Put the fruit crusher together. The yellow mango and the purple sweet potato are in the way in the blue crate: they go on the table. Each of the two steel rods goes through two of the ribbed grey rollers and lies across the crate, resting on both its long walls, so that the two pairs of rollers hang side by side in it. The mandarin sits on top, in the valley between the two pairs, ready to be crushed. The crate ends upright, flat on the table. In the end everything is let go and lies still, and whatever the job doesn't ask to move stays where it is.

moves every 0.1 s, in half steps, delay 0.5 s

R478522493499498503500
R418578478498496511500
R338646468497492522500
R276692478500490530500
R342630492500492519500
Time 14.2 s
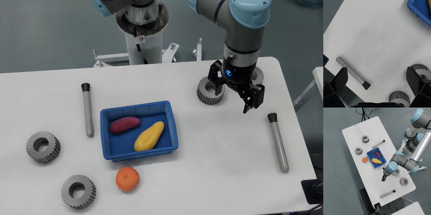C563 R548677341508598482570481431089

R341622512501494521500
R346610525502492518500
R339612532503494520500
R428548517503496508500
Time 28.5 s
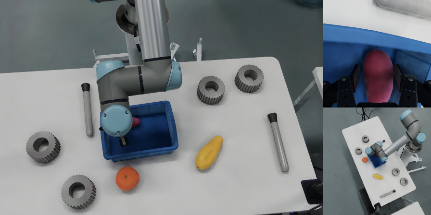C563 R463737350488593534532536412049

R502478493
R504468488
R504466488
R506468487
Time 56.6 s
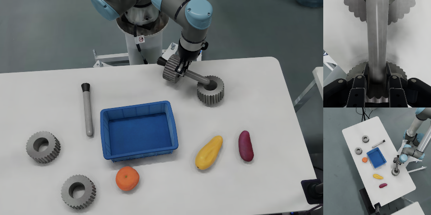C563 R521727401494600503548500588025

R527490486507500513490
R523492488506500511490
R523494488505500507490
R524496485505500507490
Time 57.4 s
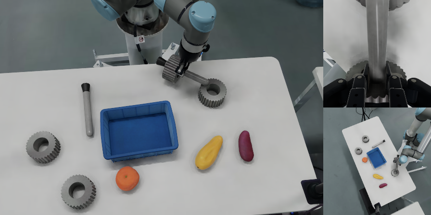C563 R520728401489599506548500588025

R508474497495500491490
R500466500493500486490
R502466499493500486490
R499466498490500484490
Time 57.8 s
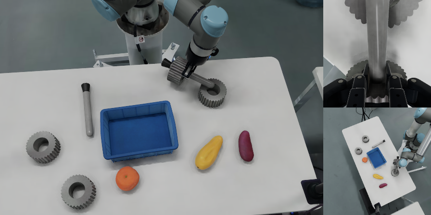C563 R525728399486599508548500588025

R502466499490500484490
R499466498490500483490
R502478499494500489490
R500478500498516494490
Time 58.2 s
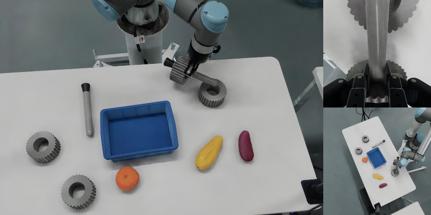C563 R527723397491599505548500588025

R500476500500532500490
R499466498500546500490
R499464498500546500490
R502476499500528500490
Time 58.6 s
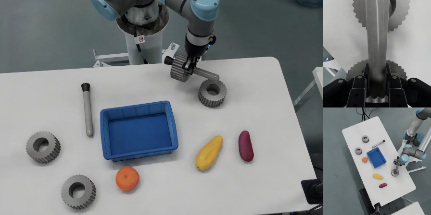C563 R527718397500600500548500588025

R500488500500512500490
hold
hold
hold
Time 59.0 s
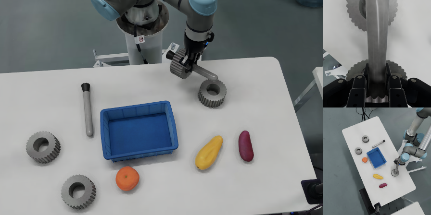C563 R527713397501600499565500576025

hold
R502496495503494514490
R506494492508488527490
R510494492512484538490
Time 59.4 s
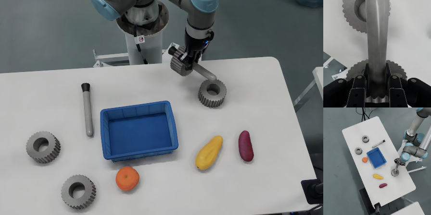C563 R527711397501600500571500570025

R510496492513484538490
R510494492512484540490
R509494490512484538490
R510492492512486538490
R510494492512486538490
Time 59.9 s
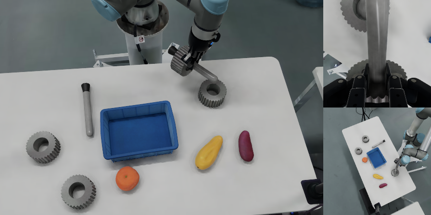C563 R527710396490599502568505573025

R510494492512484540490
R507494491512484540490
R507492491512484538490
R509492490512486538490
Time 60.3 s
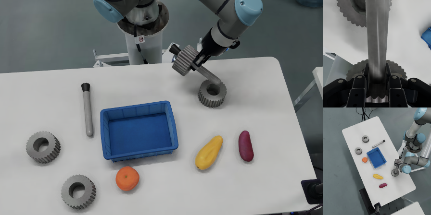C563 R529709395465594508558515580025

R512492492512484538490
R510494492512486538490
R507496495509490524490
R506496494508492523490
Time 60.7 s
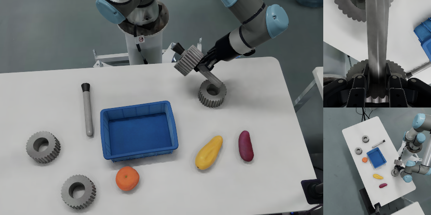C563 R531707393443581510545521587025

R506496494508490523490
R506496494507490525490
R505496496506490523490
R505496496505492521490
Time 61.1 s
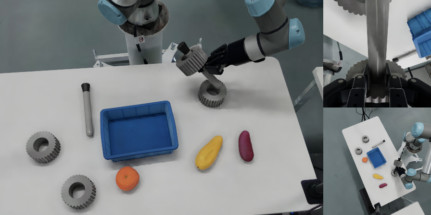C563 R532706392424565509532524592025

R507496495507492521490
R505498496506494517490
R505498496506494517490
R505498496503494516490
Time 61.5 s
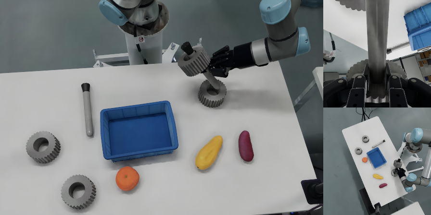C563 R533705390416553507523524594025

R505498496503494516490
R504498499505494513490
R504498499505494513490
R504498499504494511490
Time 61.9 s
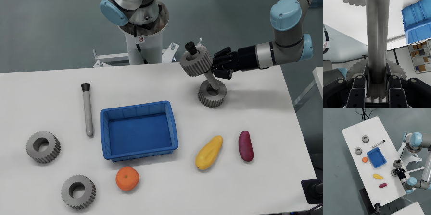C563 R534704390410544505517523596025

R505498496505494513490
R505498496505496513490
R505498496505496513490
R503498497503496514490
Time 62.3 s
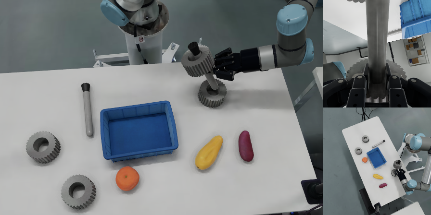C563 R535703389406534503511521597025

R503498497503494514490
R503498497503494514490
R504500499503496509490
hold
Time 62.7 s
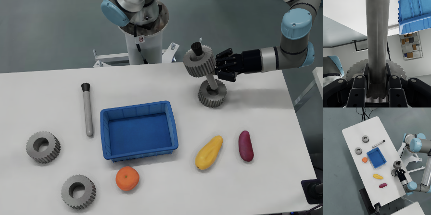C563 R536702388404527501506519598025

hold
hold
hold
R501506502501498496490
